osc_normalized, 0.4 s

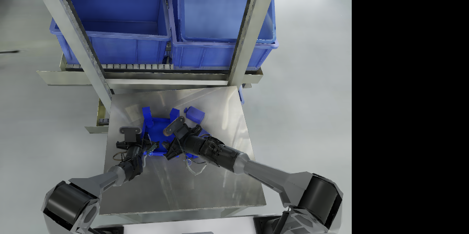R 315 38 121, 52 48 -71, -65 76 5, 56. L 378 168 31, 81 -5 -59, 7 100 0, 26. Camera -7 32 849, 49 -1 -87, -6 -100 -2

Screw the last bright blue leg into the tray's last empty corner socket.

[-0.082, -0.116, 0.194, 0.021, 0.057, -0.095, -0.41, -0.031, 0.004, 0.161, -0.070, 0.027, -0.017, 0.38]
